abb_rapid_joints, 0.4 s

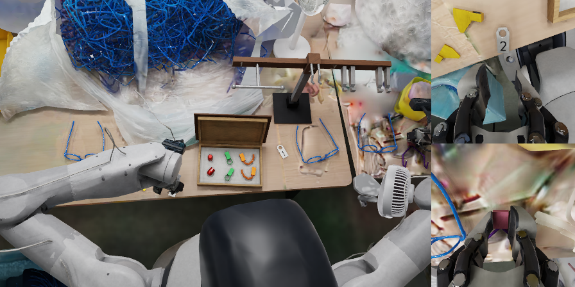R joints -158 44 93 -43 52 -26 49, 483 -608 12, 21 -1 -98, -2 -100 0, 21. L joints -10 -32 20 -129 -19 49 -67, 279 196 81, -2 0 -100, -27 -96 0, 35. Camera 45 54 1144, 34 0 -94, 2 -100 0
T_ROB_R: MoveAbsJ [-157.5,44.2,92.6,-42.9,51.9,-26.4,49.4], vmax, fine, tool0;
T_ROB_R: g_MoveTo 20.8;
T_ROB_L: MoveAbsJ [-10.2,-32.4,19.8,-129.1,-18.8,49.2,-67.5], vmax, fine, tool0;
T_ROB_L: g_MoveTo 34.7;

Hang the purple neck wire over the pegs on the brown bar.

T_ROB_R: MoveAbsJ [-134.5,42.4,85.9,-59.2,46.2,-21.4,47.6], vmax, fine, tool0;
T_ROB_R: g_MoveTo 0.0;
T_ROB_L: g_MoveTo 36.0;
